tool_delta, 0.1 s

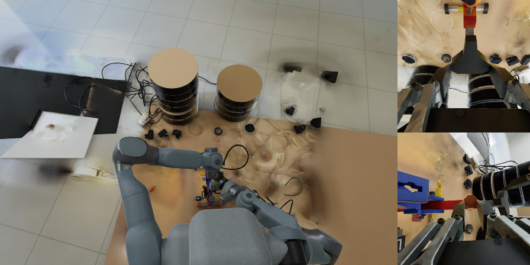R 52 1248 311, -56 53 64, -6 -80 60, 20. L 41 1217 396, -4 91 41, -100 0 -9, 55. Camera 1517, 0 92 40, 100 0 0

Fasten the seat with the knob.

R496499506500500500480 L500500500500500500459
